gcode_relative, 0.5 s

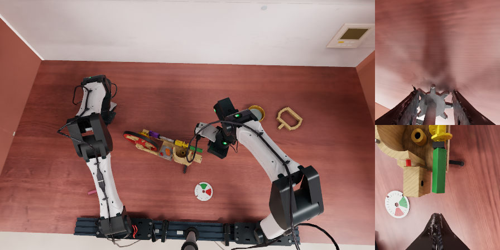R 280 -55 117, -13 36 -92, 92 -30 -25, 0. L 397 420 19, -36 33 -87, -25 -93 -25, 35. Camera 47 17 934, 38 2 -93, 4 -100 -1

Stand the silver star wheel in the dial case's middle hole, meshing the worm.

T2 G91 G1 X0.0 Y0.0 Z-0.6
